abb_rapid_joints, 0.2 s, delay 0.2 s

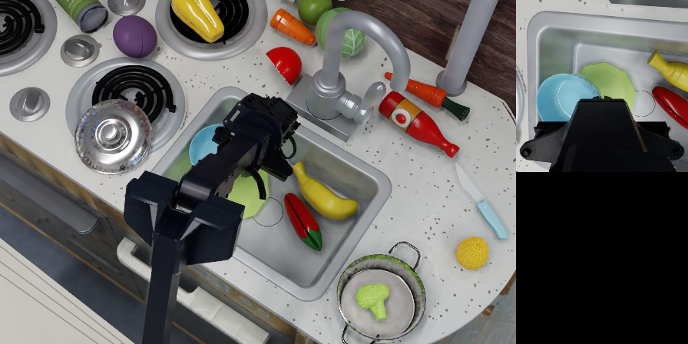R joints 14 29 16 23 43 -11, 329 122 73, 2 26 -97, 14 -96 -25, 4. Camera -22 -142 953, 36 25 -90, 57 -82 0
MoveAbsJ [13.8,28.6,16.3,22.8,42.7,-10.6], vmax, fine, tool0;
g_MoveTo 4.4;

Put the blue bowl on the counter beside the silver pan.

MoveAbsJ [3.9,27.7,11.8,19.6,51.4,-16.6], vmax, fine, tool0;
g_MoveTo 0.0;
